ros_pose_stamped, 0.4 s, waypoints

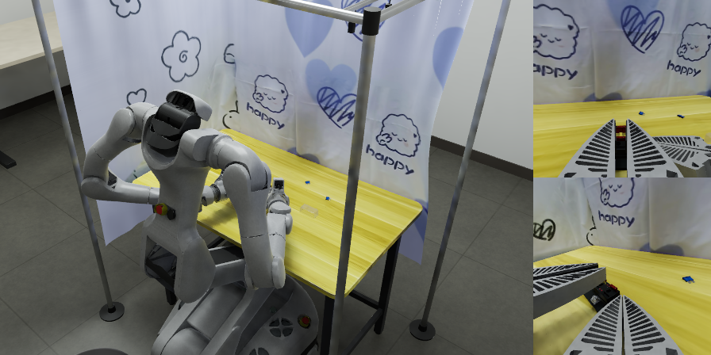R 467 67 19, 68 65 -34, 66 -74 -10, 0. L 453 107 71, 97 -16 -17, -16 -99 1, 17. Camera -849 -995 1239, 63 53 -56, 64 -77 0
right_pose: {position: {x: 0.4667, y: 0.0672, z: 0.0194}, orientation: {x: -0.776, y: -0.264, z: -0.520, w: 0.241}}
right_gripper: {position: 0.0000}
left_pose: {position: {x: 0.4531, y: 0.1069, z: 0.0712}, orientation: {x: 0.761, y: -0.058, z: 0.644, w: 0.053}}
left_gripper: {position: 0.0167}

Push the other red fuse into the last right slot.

right_pose: {position: {x: 0.4668, y: 0.0672, z: 0.0194}, orientation: {x: -0.776, y: -0.264, z: -0.520, w: 0.241}}
left_pose: {position: {x: 0.4530, y: 0.1045, z: 0.0714}, orientation: {x: 0.760, y: -0.058, z: 0.645, w: 0.055}}
left_gripper: {position: 0.0126}
